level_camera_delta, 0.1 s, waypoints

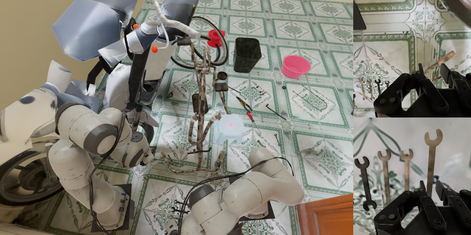R -9 1386 -45, 5 100 -1, -20 0 -98, 27. L -217 1156 389, 0 100 -1, 20 1 98, 39. Camera 1434, -2 85 53, 100 2 0

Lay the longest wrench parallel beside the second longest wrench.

R485533499501502504473 L500499501501501500499
